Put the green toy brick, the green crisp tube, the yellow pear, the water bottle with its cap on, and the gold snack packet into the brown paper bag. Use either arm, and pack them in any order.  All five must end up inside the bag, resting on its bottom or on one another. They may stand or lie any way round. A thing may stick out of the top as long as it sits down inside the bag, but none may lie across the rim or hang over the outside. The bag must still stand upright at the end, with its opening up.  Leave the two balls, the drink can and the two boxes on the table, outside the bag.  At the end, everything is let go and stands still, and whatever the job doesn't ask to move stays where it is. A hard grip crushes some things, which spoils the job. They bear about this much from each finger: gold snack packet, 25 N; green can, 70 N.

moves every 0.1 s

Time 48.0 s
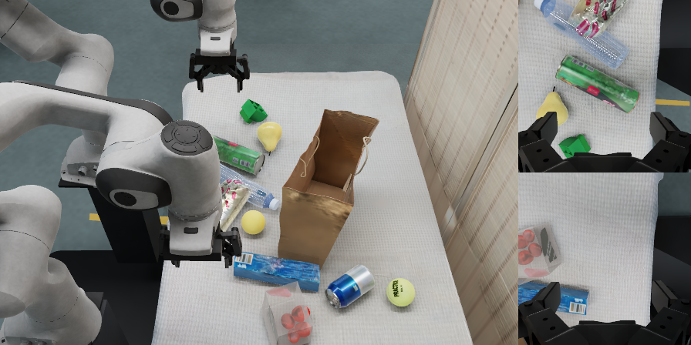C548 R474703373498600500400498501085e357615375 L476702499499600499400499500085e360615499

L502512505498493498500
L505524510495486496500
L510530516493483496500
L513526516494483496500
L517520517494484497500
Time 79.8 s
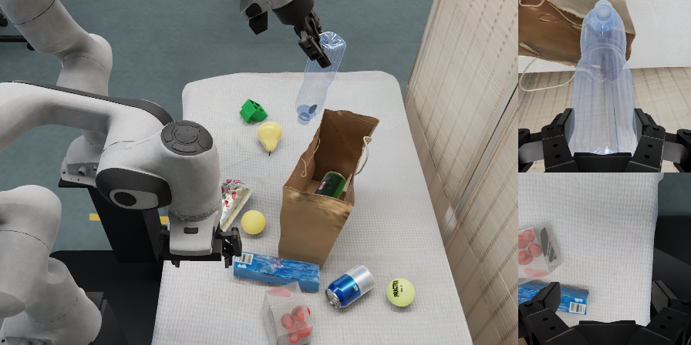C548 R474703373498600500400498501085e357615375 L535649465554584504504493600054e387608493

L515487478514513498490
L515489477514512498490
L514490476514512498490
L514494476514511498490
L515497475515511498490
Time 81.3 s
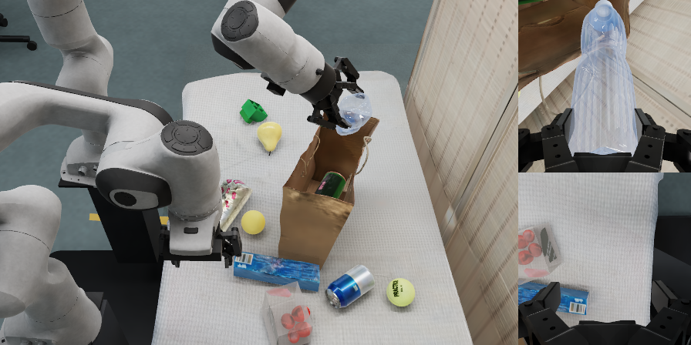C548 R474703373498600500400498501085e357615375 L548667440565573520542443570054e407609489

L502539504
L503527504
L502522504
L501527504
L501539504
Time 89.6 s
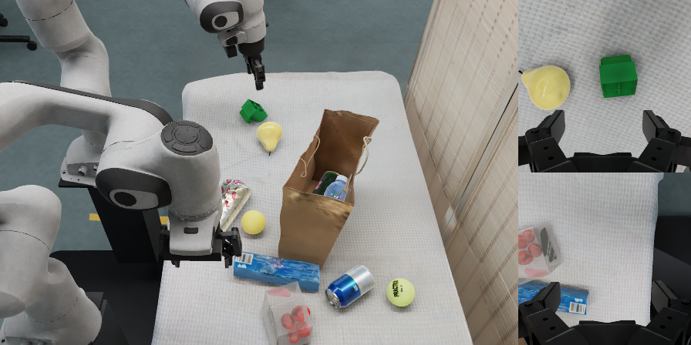C548 R474703373498600500400498501085e357615375 L498732546508600503467500594072e401608505

L496522510499494503500
L495528513498494504500
L500519511499496502500
L501513505499497502500
L500512504499497501500
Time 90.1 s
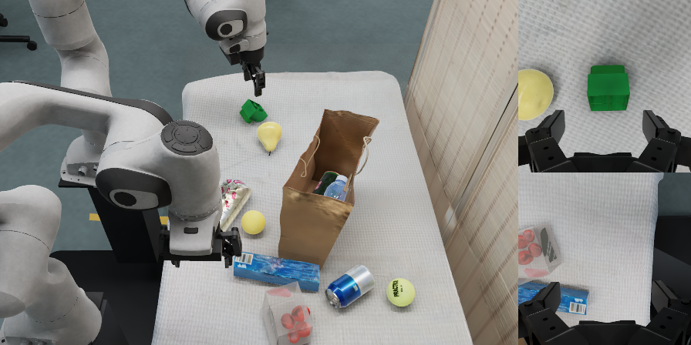C548 R474703373498600500400498501085e357615375 L496742550503600501459500591072e409609508

L500514503499498501500
L501510503500498501500
L501508502
L501507502500499501500
L501508502499498501500
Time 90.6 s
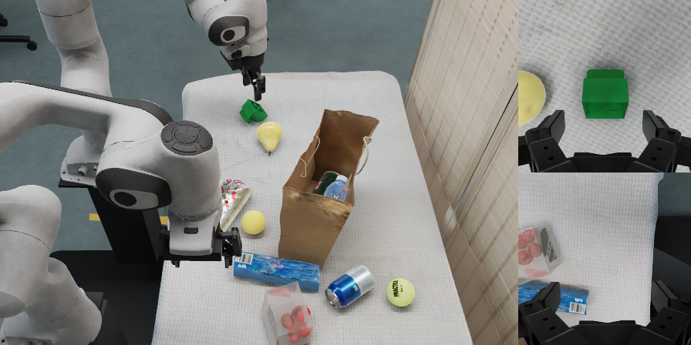C548 R474703373498600500400498501085e357615375 L495747551500600500456500590072e414610509

L501507502
L501506502
L501503501
L501502501
hold
hold
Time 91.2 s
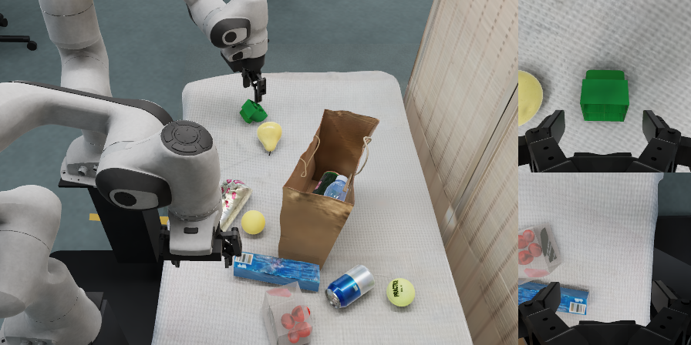C548 R474703373498600500400498501085e357615375 L495748551500600500455500589072e417611509

L501514501500500500513
L501525501500500500513
L501522501500500500510
L502516500
L501511501
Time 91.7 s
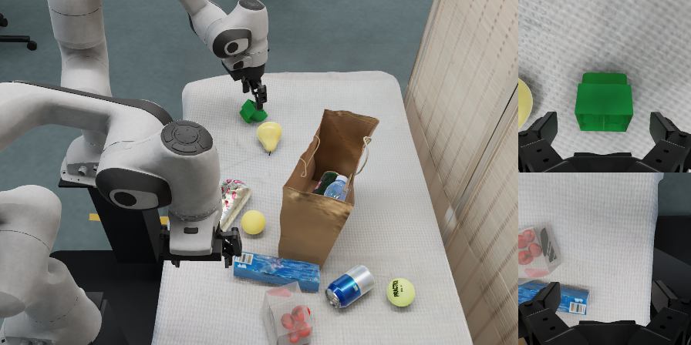C548 R474703373498600500400498501085e357615375 L495757551500600500455500589085e423614511

L501517501
L502515501
L502510500
L501507500
L500508500
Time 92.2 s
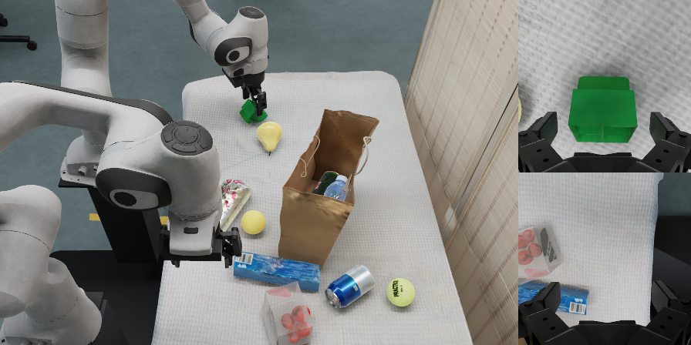C548 R474703373498600500400498501085e357615375 L495763551500600500455500589085e428616512

L501508500
L501508501
L501507501
L501505500
L502502500
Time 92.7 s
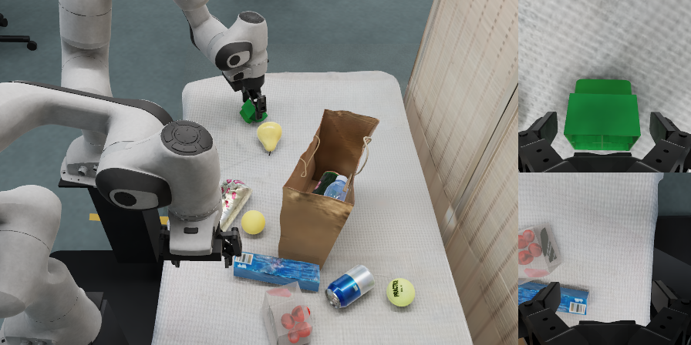C548 R474703373498600500400498501085e357615375 L495766551500600500455500589085e431617512

hold
hold
hold
hold
hold
hold
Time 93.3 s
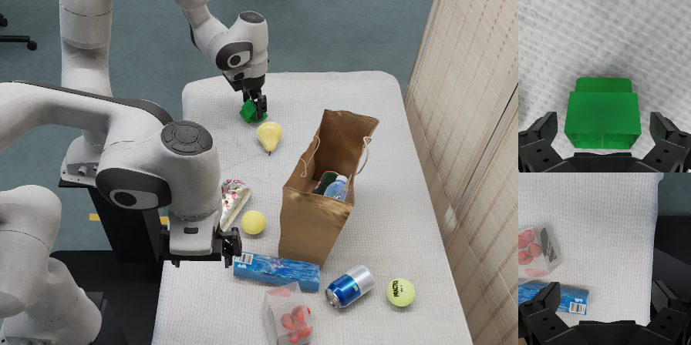C548 R474703373498600500400498501085e357615375 L495766551500600500455500589085e431617513

hold
hold
L500499500500500500460
L500499500500500500460
L500499500500500500460
L499499500500500500463
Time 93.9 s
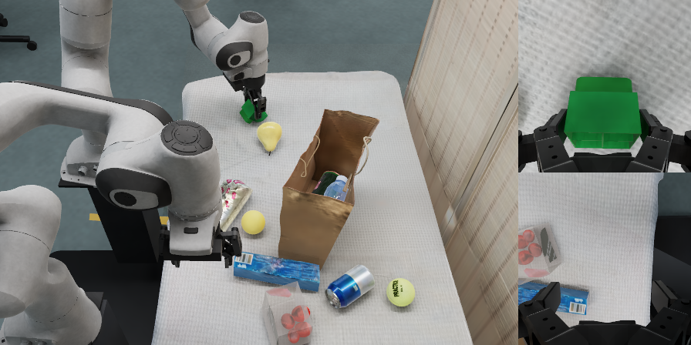C548 R474703373498600500400498501085e357615375 L496766552500600500455500589059e430617512

L499487499500500500472
L499476498500500500479
L501460496500503501479
L501454493501506502479
L504449488501507502490
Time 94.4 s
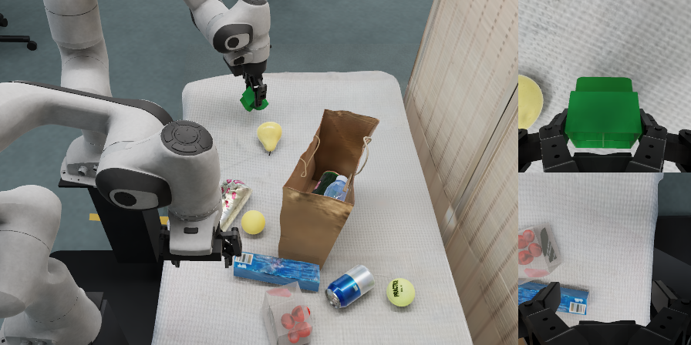C548 R474703373498600500400498501085e357615375 L497749549499600500461500592056e418612509

L505447483501508502490
L508449477500508502490
L510451474501508502490
L512455469501508502490
L512457467501508503490
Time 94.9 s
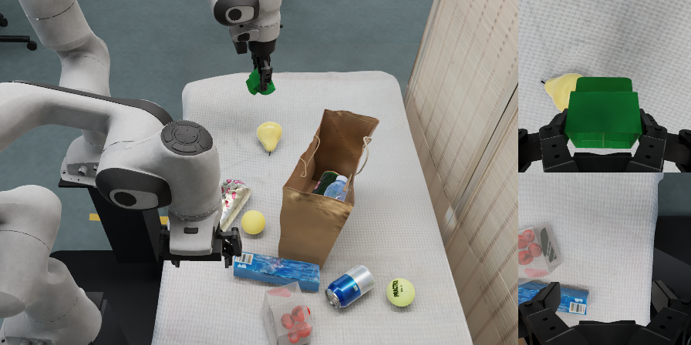C548 R474703373498600500400498501085e357615375 L502723536496600501476498597056e402608504

L514461463500508503490
L516463461500508502490
L518467458500508502490
L517468456500508502490
L515475463500507502490
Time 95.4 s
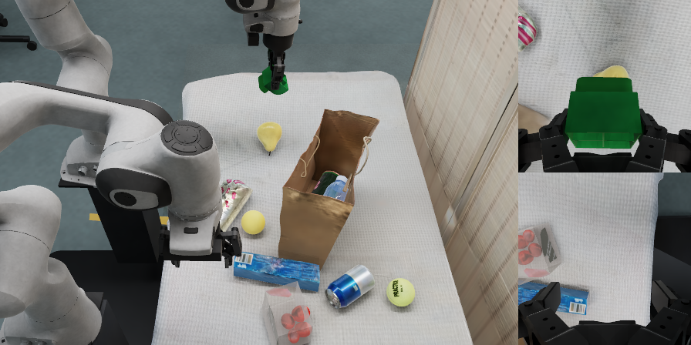C548 R474703373498600500400498501085e357615375 L511705514493600502492497600056e400608501

L513482469500505502490
L512487474500504502490
L509491481500503501490
L509490479500503501490
L510489476500504501490
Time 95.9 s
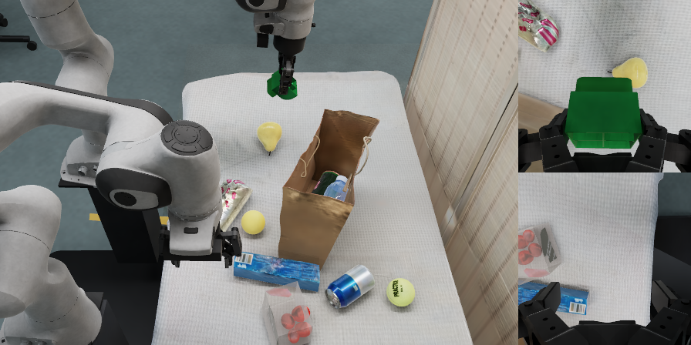C548 R474703373498600500400498501085e357615375 L516699502492600503500497600056e404608499

L514486467500506501490
L510491478501503501490
L509493481500503502490
L511492477500504502490
L514489466500505501490
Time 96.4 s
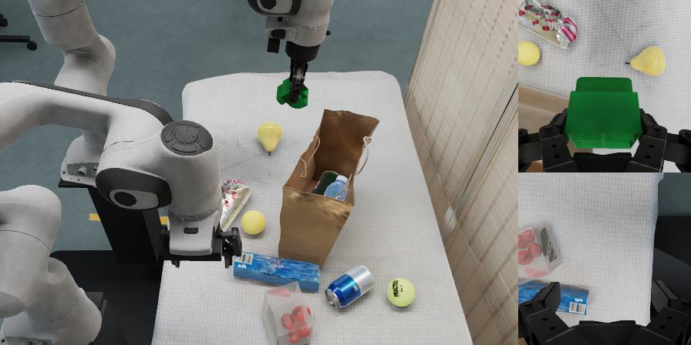C548 R474703373498600500400498501085e357615375 L522694487490599503509498600056e411609497

L509493477500503501490
L509494481500503501490
L512493476500504501490
L515492465500505501490
L509495477500503502490
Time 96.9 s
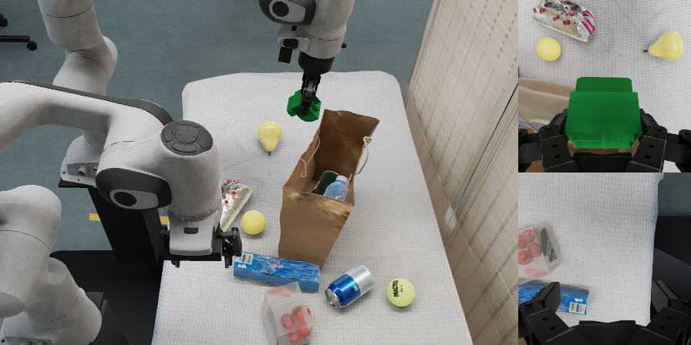C548 R474703373498600500400498501085e357615375 L528690473488599504517498598056e418611494

L509496481500503501490
L511496475500505501490
L514496464500506501490
L511498477501503502490
L511498481501502501490
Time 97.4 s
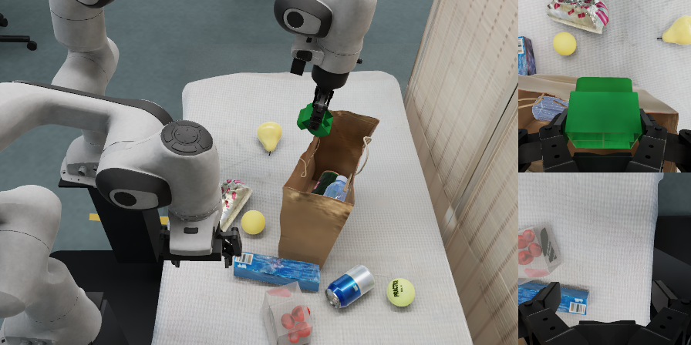C548 R474703373498600500400498501085e357615375 L533689460487599504525499597056e427615491

L511498475500504501490
L514499464500506501490
L510500477501503501490
L511503481501502501490
L510506476500504501490
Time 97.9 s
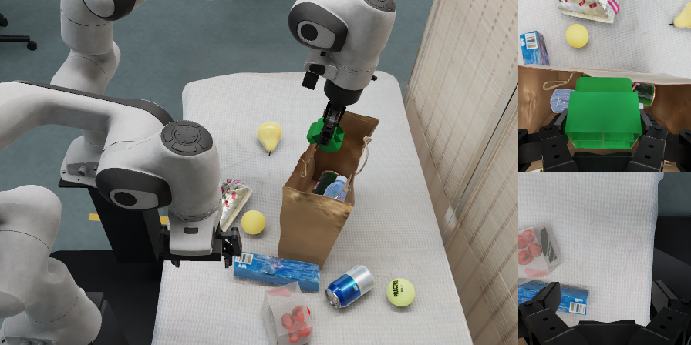C548 R474703373498600500400498501085e357615375 L538690447485599505532500595056e436620487

L513510467500504501490
L509520477
L505527490
L500534499
L498537500
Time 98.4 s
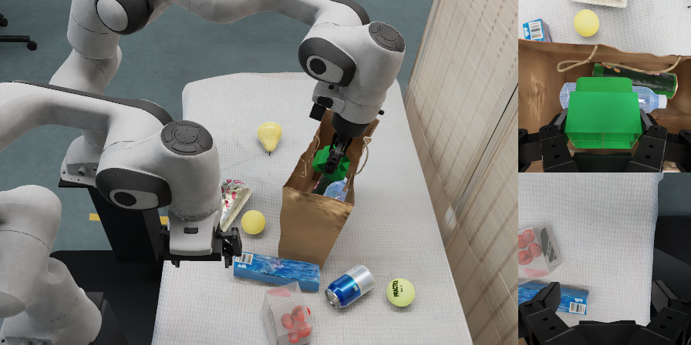C548 R474703373498600500400498501085e357615375 L541703438484599505535501594056e442625483

L497536502
L499523502
L499523502
L498526501
L498532501
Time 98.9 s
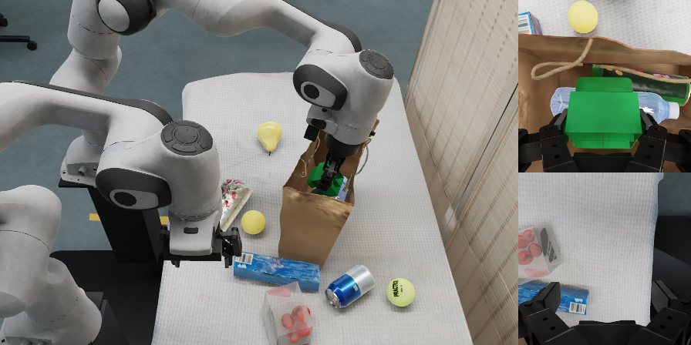C548 R474703373498600500400498501085e357615375 L539718439484599505535501594056e443625483

L499525501
L500515502
L499512502
L500513501
L500512501
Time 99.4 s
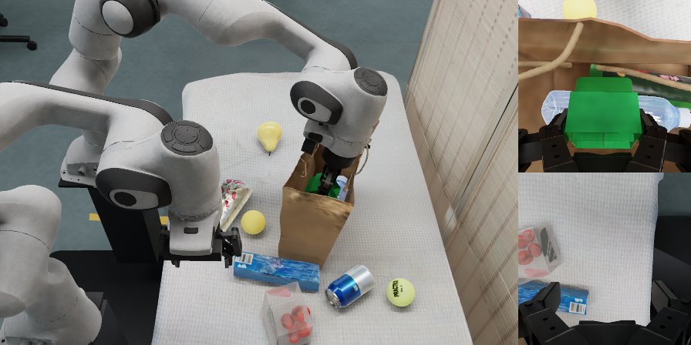C548 R474703373498600500400498501085e357615375 L539726439484599505535501594056e444627483

L500509501
L500507501
L500507501
L500508501
L500508501
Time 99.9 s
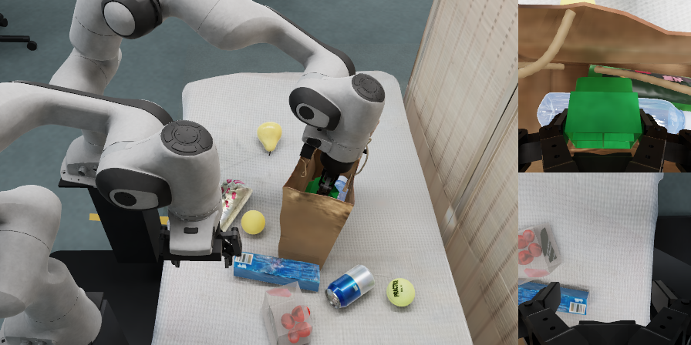C548 R474703373498600500400498501085e357615375 L538730440484599505535501594056e445627483

L501504500
hold
hold
hold
hold
hold
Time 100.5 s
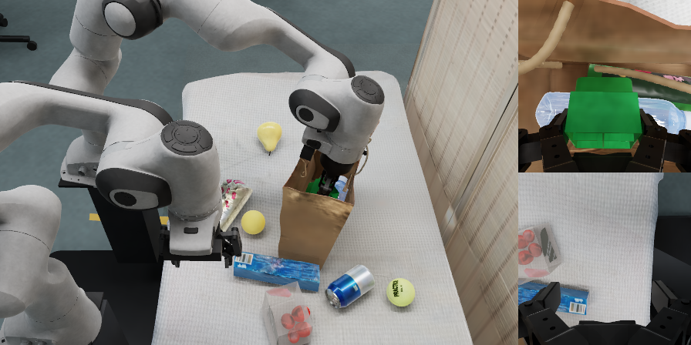C548 R474703373498600500400498501085e357615375 L539731440485599505535500594056e445627483

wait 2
L500503500
L499506500
L499509501
L499509501
L500507500
L499507500
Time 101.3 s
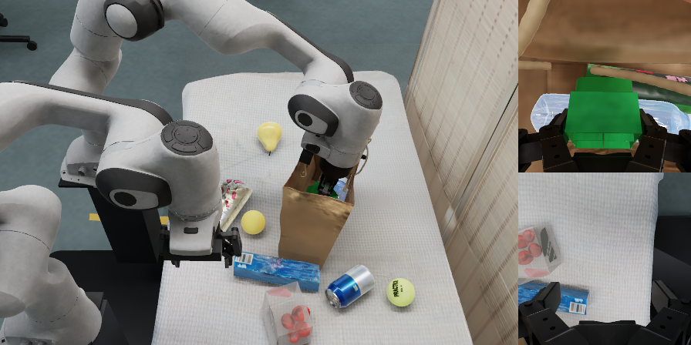C548 R474703373498600500400498501085e357615375 L538734440485599505535500594056e446628482

L500505500
L499506501
L500506500
L499508500
L500508500
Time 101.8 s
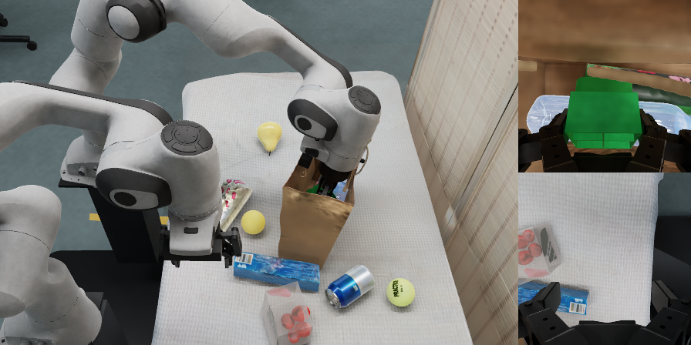C548 R474703373498600500400498501085e357615375 L538737440485599505535500594056e447629482

L499508501
L499506501
L499504500
hold
hold
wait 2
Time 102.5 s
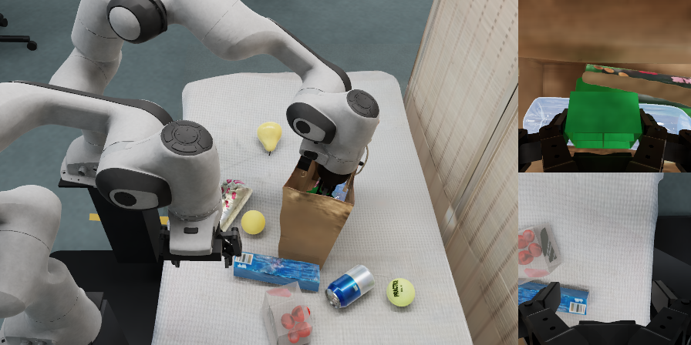C548 R474703373498600500400498501085e357615375 L538739440485599505535500594056e447629482

L500500500500500500518
L500500500500500500518
L501489500500500500518
L502478499500500500510
L502463499
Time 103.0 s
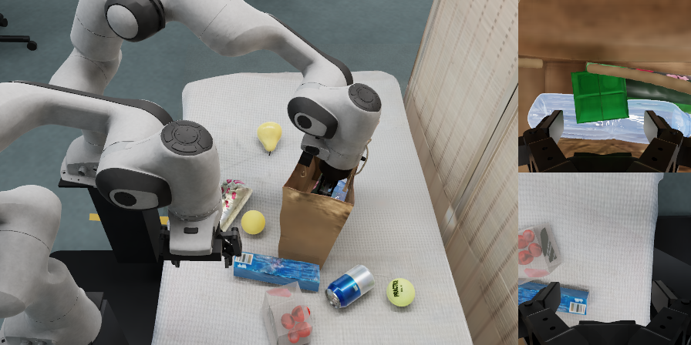C548 R474703373498600500400498501085e357615375 L539733440485599505534500594074e446628482

L502457498
L503452498
L503447498
L502454498
L501463498
